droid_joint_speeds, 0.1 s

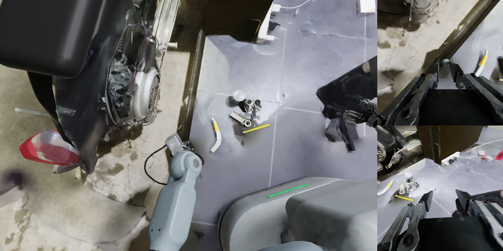R joints -43 3 -66 115 57 31 28, 301 -325 391, 78 22 -59, 28 -96 1, 59. L joints 75 -32 -2 -104 -94 26 -41, 331 333 270, 32 -1 -95, 25 -96 9, 25. Camera 227 324 1284, 17 -5 -98, -30 -96 0

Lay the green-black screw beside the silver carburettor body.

[0.00, 0.00, 0.00, 0.00, 0.00, 0.00, 0.00, 0.41, -0.26, -0.13, 0.22, -0.04, 0.18, 0.33, -0.01, 1.00]
